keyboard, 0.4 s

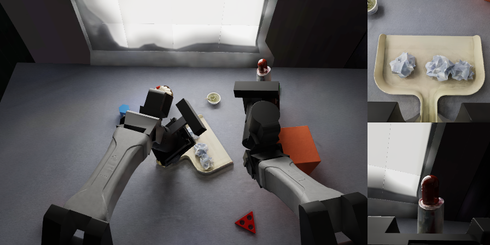R 208 635 506, 22 -1 97, 94 -26 -22, 31. L -33 753 368, 46 85 25, 47 1 -88, 22. Camera 771, 0 84 54, 100 0 0

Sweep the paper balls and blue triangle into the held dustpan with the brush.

R> a3 f5 q1 x31 L> d1 w1 k1 j1 x22
